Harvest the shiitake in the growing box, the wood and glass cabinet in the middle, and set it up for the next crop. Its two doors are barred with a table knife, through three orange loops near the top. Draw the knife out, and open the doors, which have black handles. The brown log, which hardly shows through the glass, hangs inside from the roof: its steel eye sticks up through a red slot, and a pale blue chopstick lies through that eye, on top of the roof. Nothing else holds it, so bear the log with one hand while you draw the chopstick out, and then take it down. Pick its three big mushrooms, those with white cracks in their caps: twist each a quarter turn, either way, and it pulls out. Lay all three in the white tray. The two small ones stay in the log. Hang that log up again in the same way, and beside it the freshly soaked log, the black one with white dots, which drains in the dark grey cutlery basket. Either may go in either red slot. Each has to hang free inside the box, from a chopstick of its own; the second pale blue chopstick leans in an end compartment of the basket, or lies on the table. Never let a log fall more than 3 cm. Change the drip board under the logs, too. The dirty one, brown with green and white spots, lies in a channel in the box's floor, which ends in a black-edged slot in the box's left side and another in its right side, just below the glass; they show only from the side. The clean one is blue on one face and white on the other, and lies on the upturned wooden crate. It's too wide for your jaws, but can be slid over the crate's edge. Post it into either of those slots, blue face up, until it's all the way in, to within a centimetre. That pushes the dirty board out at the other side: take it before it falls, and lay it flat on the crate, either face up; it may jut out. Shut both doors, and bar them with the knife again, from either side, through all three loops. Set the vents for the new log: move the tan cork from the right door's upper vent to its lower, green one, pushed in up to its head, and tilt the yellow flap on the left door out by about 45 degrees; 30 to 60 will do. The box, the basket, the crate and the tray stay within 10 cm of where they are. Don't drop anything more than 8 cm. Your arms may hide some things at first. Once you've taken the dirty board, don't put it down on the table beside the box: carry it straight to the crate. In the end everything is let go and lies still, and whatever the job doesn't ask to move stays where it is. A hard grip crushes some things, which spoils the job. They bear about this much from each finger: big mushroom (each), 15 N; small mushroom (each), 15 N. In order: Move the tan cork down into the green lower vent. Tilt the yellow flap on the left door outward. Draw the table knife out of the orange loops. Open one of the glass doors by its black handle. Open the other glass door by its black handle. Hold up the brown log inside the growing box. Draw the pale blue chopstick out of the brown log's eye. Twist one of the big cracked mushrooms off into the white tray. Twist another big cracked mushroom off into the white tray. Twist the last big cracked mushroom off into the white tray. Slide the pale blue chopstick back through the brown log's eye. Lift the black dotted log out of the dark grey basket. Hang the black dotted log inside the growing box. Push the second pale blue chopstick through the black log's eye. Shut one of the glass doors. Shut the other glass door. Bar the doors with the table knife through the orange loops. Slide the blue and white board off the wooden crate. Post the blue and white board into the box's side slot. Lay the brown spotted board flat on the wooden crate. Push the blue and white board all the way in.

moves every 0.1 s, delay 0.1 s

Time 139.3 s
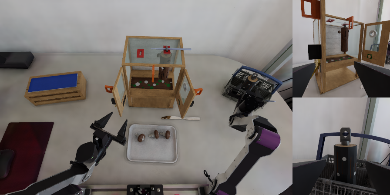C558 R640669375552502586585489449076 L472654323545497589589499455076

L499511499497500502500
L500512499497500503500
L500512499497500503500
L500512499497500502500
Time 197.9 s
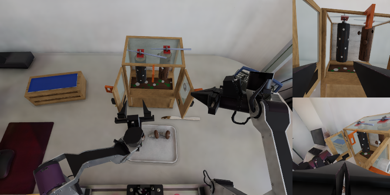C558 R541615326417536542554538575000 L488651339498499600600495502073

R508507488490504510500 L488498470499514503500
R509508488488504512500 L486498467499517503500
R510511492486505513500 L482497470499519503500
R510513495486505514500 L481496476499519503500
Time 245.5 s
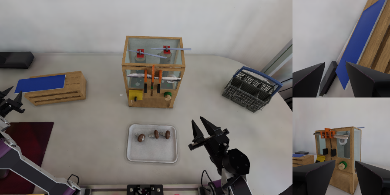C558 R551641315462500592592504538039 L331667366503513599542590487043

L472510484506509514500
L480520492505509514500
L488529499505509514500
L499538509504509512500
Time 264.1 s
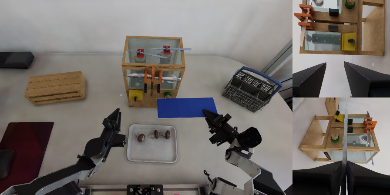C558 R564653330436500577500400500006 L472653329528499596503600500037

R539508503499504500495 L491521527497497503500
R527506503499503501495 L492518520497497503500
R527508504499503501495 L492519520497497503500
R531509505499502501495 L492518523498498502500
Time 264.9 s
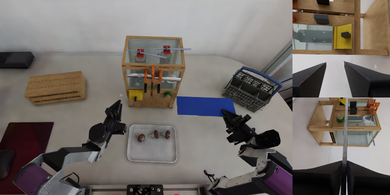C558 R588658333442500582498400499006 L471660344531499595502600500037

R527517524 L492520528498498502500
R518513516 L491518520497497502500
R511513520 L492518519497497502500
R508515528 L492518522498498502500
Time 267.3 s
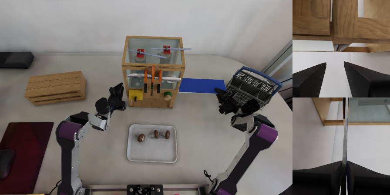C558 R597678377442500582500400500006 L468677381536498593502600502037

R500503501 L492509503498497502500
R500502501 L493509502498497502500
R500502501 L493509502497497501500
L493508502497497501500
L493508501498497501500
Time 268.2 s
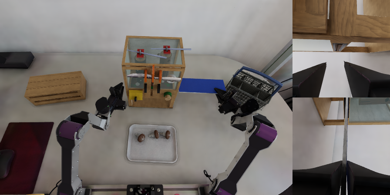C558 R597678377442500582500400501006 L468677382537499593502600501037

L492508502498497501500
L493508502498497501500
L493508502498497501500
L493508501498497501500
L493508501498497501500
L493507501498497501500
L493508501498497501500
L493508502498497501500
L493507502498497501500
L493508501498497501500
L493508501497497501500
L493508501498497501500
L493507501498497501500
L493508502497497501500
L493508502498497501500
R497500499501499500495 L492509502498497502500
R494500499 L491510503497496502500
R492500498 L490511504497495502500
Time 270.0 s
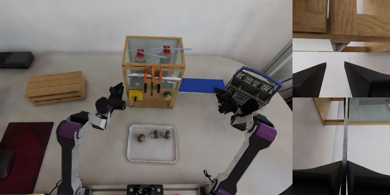C558 R596678377442500582500400500006 L468677382537498593502600501037

R492501498500499500495 L489511504497495502500
R495500498 L489512504497495502500
R498498499 L489512505497495502500
R498498499 L490511504497496502500
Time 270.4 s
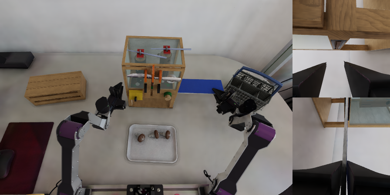C558 R594679377441500581500400500006 L467678383535499594501600501037

R496498500 L491510502497497502500
R495498500 L491509502498497502500
R494498499 L492509502498497501500
R495497499 L492509501497497501500
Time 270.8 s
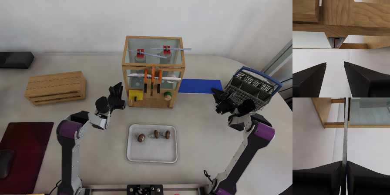C558 R593679377441500581500400500006 L466679383534500594500600500037

R494497500 L492509501497497501500
R494497500 L492508501498497501500
R494498499 L493508502498497501500
R494498499 L492508502498497501500
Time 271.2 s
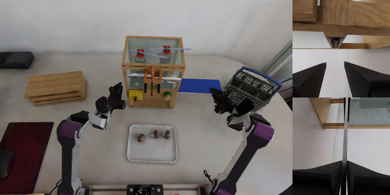C558 R591679377442500581500400500006 L466679383534500594500600500037

R493498499 L492508501498497502500
R491498499 L492508501497497502500
R490499499 L493508501497497501500
R490499499 L493508501498497501500
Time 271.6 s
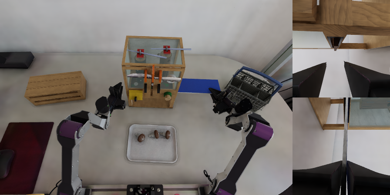C558 R589679377442500581500400500006 L466679384534500594500600500037

R490498500 L493509501498497501500
R491498500 L493509501498497501500
R491498499 L493507501498497501500
R492498499 L493507501498497501500
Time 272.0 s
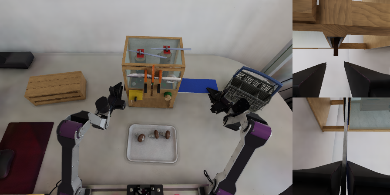C558 R586679378442500581500400500006 L466679384534500594500600500037

R491498499 L493508501498497501500
R491499499 L493508501498497501500
R491498499 L493508501498497501500
R491498500 L493508501498497501500
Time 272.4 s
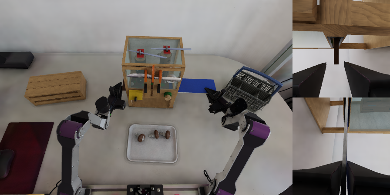C558 R583679378442500581500400500006 L466679384534500594500600500037

R490498500 L493508501498497501500
R490498499 L495506501498498501500
R492498499 L496504501
R492499499 L498502501
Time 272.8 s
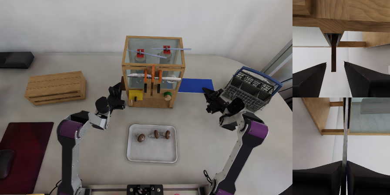C558 R580679378442500581500400500006 L465680384532501595500600500037

R492498499 L498502500
R491499499 L498502500
R490498499 L498502500
R490498500
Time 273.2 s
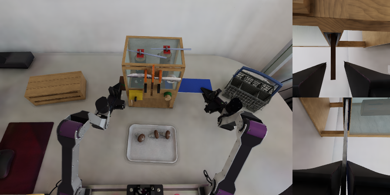C558 R577679378442500581500400500006 L465680384532501595500600499037

R490498500
R492499499
R492499499
R491498499
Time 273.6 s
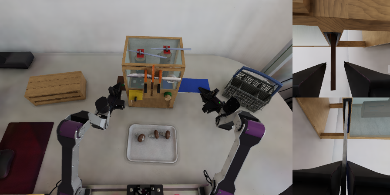C558 R575679378442500581500400500006 L465680384532501595500600499037

R490498499
R490499499
R491499499
R491499499
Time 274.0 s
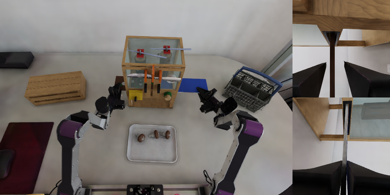C558 R572679379442500581500400500006 L465680384532501595499600499037

R492499499
R494499499
R497499499
R498499499
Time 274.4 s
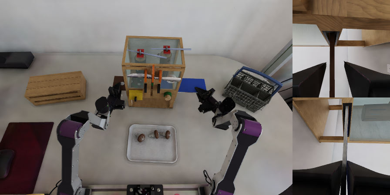C558 R570679379442500581500400500006 L465680384532501595499600499037

R499499499
R499499499
R498499498
R498499498
R499499499
R499499499
R499499499
R498499499
R499499499
R499499499
R499499499
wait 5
L502498500500501500463
L504496500501501499463
L504496500501501499478
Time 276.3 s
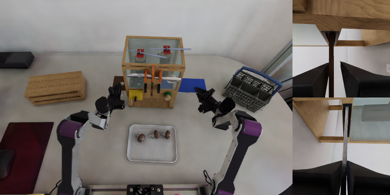C558 R570679379442500581500400500006 L465680384532501595499600499014

L503501500500501500495
L502501500500501500495
L502501499499501500495
L491501500
L480501501
R490500500 L467502501
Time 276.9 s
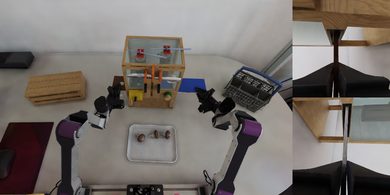C558 R569679379442500581500400499006 L463679384533500594500600500006

R480500501 L461501502
R482500501 L470501501
R482500500 L470501501
R480500501 L468501501
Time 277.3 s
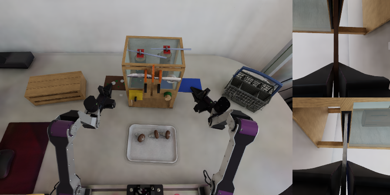C558 R563678379441500581500400500006 L451679384533500594500600500006

R482501500 L471501502
R482500500 L469500502
R479500501 L467500502
R483500501 L471500502
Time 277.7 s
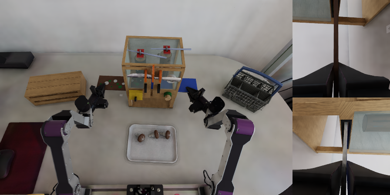C558 R556678379442500581500400500006 L441679385534501594500600500006

R483501500 L472501502
R484501501 L474501502
R482500500 L471501502
R490500500 L481502502
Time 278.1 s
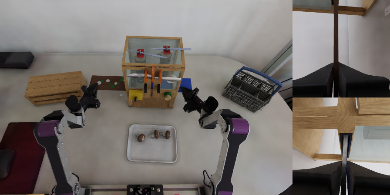C558 R549679379441500581500400500006 L430679385534501594500600499006

R498500500 L486502501
L487502501
L485502501
L487502501
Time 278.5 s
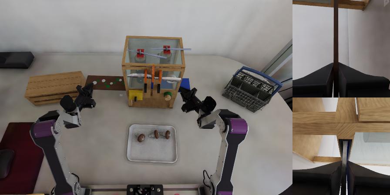C558 R547678379441500581500400499006 L425679385533501594500600499006

L489502501
L490502501
L490502501
L491501501
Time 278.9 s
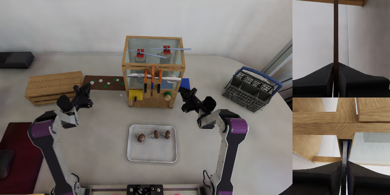C558 R547678379441500581500400499006 L421680385533502594500600498006

L494497501
L498495502
L500495502
L501496501
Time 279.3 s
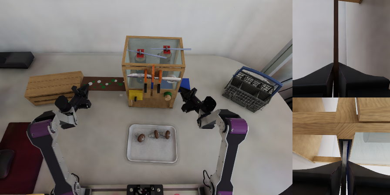C558 R547678379441500581500400499006 L418681385532503595500600497006

L501497501
L501496501
L501496501
L501496501
L501496501
L501496501
L501496501
L501496501
L501497500
L501498500
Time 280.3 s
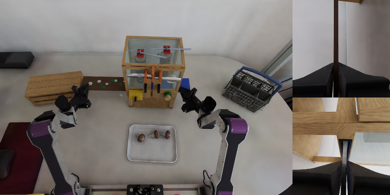C558 R547678379441500581500400499006 L418681385532503595500600497006

L501498500
L501498500
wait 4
R500500500500500500521 L491488497
R500500500500500500521 L482477493
R509501501500499500514 L468478490501498500495
R519501502 L462485489501497500495
R524501503500498500500 L463494489500497500495
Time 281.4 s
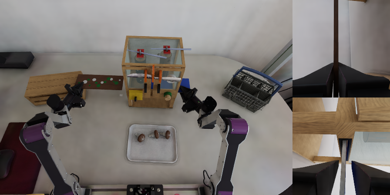C558 R549678379441499580500400499025 L412673383533501594499600499006

R522502503 L464497489499497500495
R522503503498498500500 L463499489499497499495
R522504502498497500500 L461499489499497499495
R523502503 L459500491499496500495
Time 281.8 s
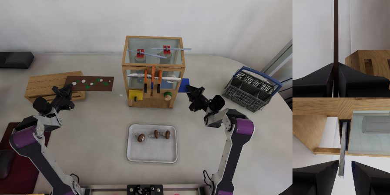C558 R557678380438499579499400499025 L398672378531501595499600499006

R523503503499498500500 L458500494500496500495
R522503503 L459500495500497499495
R514503502 L459502497499497499495
R504503501 L459503498499496499495
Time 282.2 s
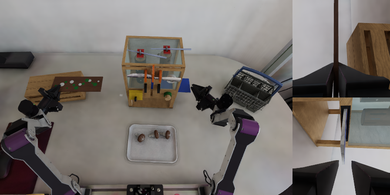C558 R566678381437500578499400499025 L384670375528500596498600501006

R499503499 L459504499499496499495
R498503499 L459504499499496499495
R498503499 L458504500499496499495
R498503499 L459504500499497499495
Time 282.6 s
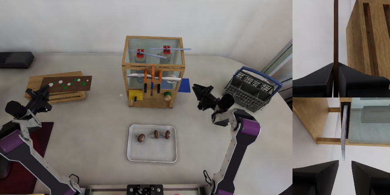C558 R567678382438500578499400499025 L369670374524500597499600500006

R498503499 L459505500499497499495
R499502500 L458505501500496499495
L459506502500496499495
L460507504499497499495
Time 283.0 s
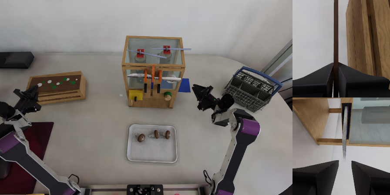C558 R567678381437500578499400499025 L353670375520500598498600501006

L460508505499497498495
L459508506499497499495
L460510506499497499495
L463510506500497499495
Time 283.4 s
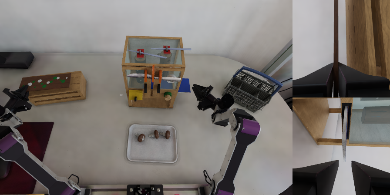C558 R567678381437500578499400499025 L339672377517500599500600500006

L469510505
L475510505499498499495
L485507502
L492510501
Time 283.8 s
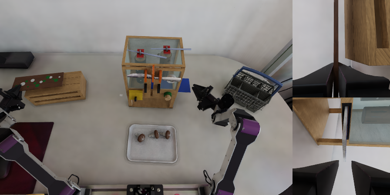C558 R567678381437500578499400499025 L328674378515500599500600500006

L494514501
L494515500
L495512499
L497511499
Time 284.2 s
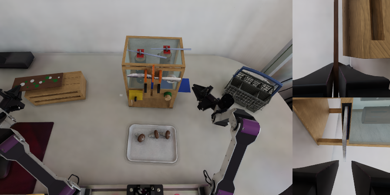C558 R567678381437500578499400499025 L327677379514500599500600500006

L498511499
L498509499
L499510499
L499511499
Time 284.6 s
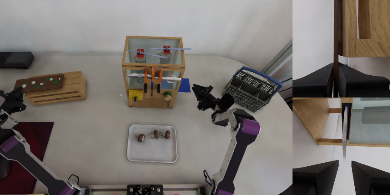C558 R567678381437500578499400499025 L326680379514500599500600500006

L498508499
L498505499
L498504499
L499504499
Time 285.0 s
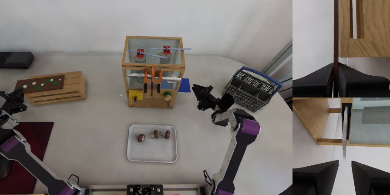C558 R567678381437500578499400499025 L326681379514500599500600500006

L499503499
L499504499
L498504499
L499504499
L499504499
L499504499
L499504499
L499504499
L498503499
L499502499
L499502499
L499502499
L499501499
L499501499
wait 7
R497501499500499500474 L500500500500500500525
R495501499500499501474 L500500501500500500525
R494502499500500501489 L500500501500500500517
R494502499
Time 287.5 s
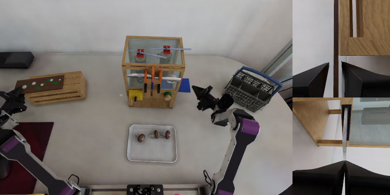C558 R566678381436500577500400500000 L326681379514500599500600500028

R485501500 L498500489
R476501501 L497500477
R469500500 L494501469
R469500500 L493499469
